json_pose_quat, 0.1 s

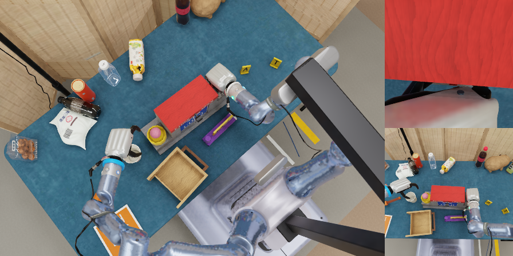R 472 -173 97, 0 0 -100, 100 4 0, 32, tips -2 74 130, 0 128 137, -11 89 83, -29 88 80, -49 93 78. L 476 213 184, -26 -50 -83, 79 -61 11, 76, tips 7 49 135, 9 141 143, 16 85 84, 33 86 78, 51 92 73. Camera 204 194 1292, 16 -15 -98, -66 -75 1
{"right": {"position": [0.472, -0.173, 0.097], "rotation": [0.001, 0.692, 0.722, 0.000], "gripper": 0.032, "thumb": [-0.002, 0.074, 0.130], "index": [0.000, 0.128, 0.137], "middle": [-0.011, 0.089, 0.083], "ring": [-0.029, 0.088, 0.080], "little": [-0.049, 0.093, 0.078]}, "left": {"position": [0.476, 0.213, 0.184], "rotation": [0.176, 0.864, 0.408, -0.236], "gripper": 0.076, "thumb": [0.007, 0.049, 0.135], "index": [0.009, 0.141, 0.143], "middle": [0.016, 0.085, 0.084], "ring": [0.033, 0.086, 0.078], "little": [0.051, 0.092, 0.073]}}

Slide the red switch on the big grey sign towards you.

{"right": {"position": [0.458, -0.173, 0.096], "rotation": [0.000, 0.692, 0.722, 0.000], "gripper": 0.029}, "left": {"position": [0.481, 0.187, 0.183], "rotation": [0.147, 0.873, 0.387, -0.256], "gripper": 0.073}}
